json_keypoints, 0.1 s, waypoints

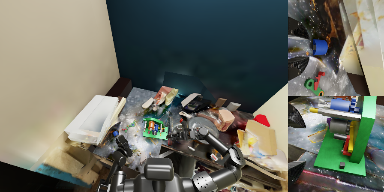R 417 -177 96, 17 68 -71, 6 -72 -69, 69. L 444 329 52, 70 49 -51, 57 -82 0, 35. Camera -75 76 1192, 70 -1 -71, -2 -100 0
{"right": {"points": [396.9, -259.5, 181.4, 414.7, -145.0, 126.9, 419.7, -209.6, 65.8]}, "left": {"points": [360.2, 269.9, 113.6, 460.2, 306.7, 51.9, 428.7, 351.8, 52.2]}}

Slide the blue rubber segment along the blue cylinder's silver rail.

{"right": {"points": [396.9, -259.3, 181.1, 414.9, -144.6, 126.8, 419.7, -209.8, 65.1]}, "left": {"points": [373.9, 282.5, 102.1, 474.2, 318.7, 40.5, 442.8, 364.0, 40.7]}}
